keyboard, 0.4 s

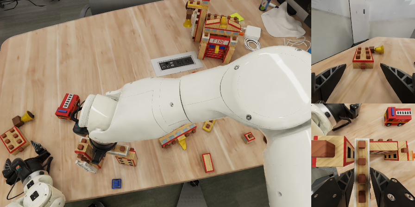R -168 617 203, -27 96 5, 19 1 98, 31. L -500 714 214, -68 26 68, 71 0 71, 89. Camera 744, 0 86 51, 100 0 0

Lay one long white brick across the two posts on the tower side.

R> d1 f1 i1 x31
